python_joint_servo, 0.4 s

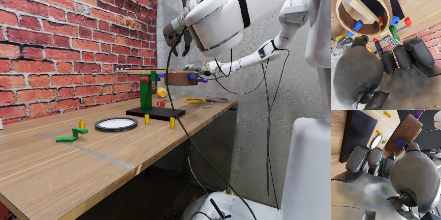R joints -37 -63 -42 -89 42 31 39, 463 -114 214, -42 83 -38, -91 -37 19, 34, tips -66 -141 229, -62 -183 228, -30 -140 134, -6 -137 139, 10 -146 127. L joints 24 49 48 -156 59 60 -62, 445 31 303, 9 -26 -96, 99 8 7, 21, tips -58 155 217, -56 184 217, -28 153 120, -7 157 116, 12 161 110. Camera 28 820 242, 52 -83 -22, -85 -53 0
right.servo_j([-0.643, -1.104, -0.737, -1.554, 0.741, 0.547, 0.684])
right.gripper.move(0.034)
right.move_thumb(-0.066, -0.141, 0.229)
right.move_index(-0.062, -0.183, 0.228)
right.move_middle(-0.030, -0.140, 0.134)
right.move_ring(-0.006, -0.137, 0.139)
right.move_little(0.010, -0.146, 0.127)
left.servo_j([0.417, 0.863, 0.834, -2.715, 1.025, 1.049, -1.086])
left.gripper.move(0.021)
left.move_thumb(-0.058, 0.155, 0.217)
left.move_index(-0.056, 0.184, 0.217)
left.move_middle(-0.028, 0.153, 0.120)
left.move_ring(-0.007, 0.157, 0.116)
left.move_little(0.012, 0.161, 0.110)

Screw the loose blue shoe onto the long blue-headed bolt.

right.servo_j([-0.775, -1.002, -0.699, -1.453, 0.600, 0.865, 0.456])
right.gripper.move(0.036)
right.move_thumb(-0.066, -0.142, 0.229)
left.gripper.move(0.024)
left.move_thumb(-0.057, 0.155, 0.216)
